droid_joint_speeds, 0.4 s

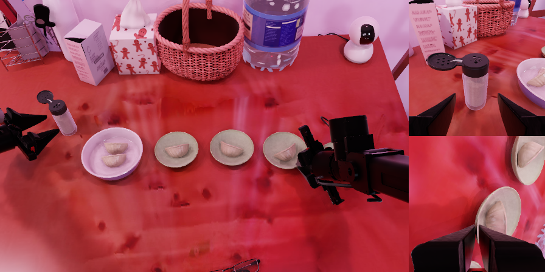R joints 9 114 65 -4 -14 71, 455 -176 25, 51 35 -79, 65 45 62, 5. L joints 26 133 84 3 62 43, 521 400 55, 69 -64 -35, -68 -73 0, 57. Camera 8 -18 708, 60 6 -79, 6 -100 -3

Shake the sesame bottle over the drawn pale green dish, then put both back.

[0.00, -0.01, -0.01, 0.00, 0.00, 0.00, 1.00, 0.00, 0.00, 0.01, -0.01, 0.00, 0.00, 0.34]
